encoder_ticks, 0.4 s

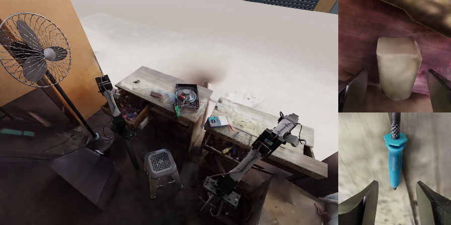R joints -20 143 134 -64 7 80, 522 -577 64, 24 -22 -94, -95 16 -28, 43. L joints 62 133 75 -22 11 45, 195 747 -109, 25 6 -97, 28 -96 1, 68. Camera -389 -285 982, 57 37 -74, 54 -84 0
1822,3671,3573,1323,2132,2960,43,2750,3559,2900,1796,2170,2554,68

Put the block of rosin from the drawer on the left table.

1822,3668,3573,1323,2132,2960,42,2746,3566,2906,1796,2167,2551,0
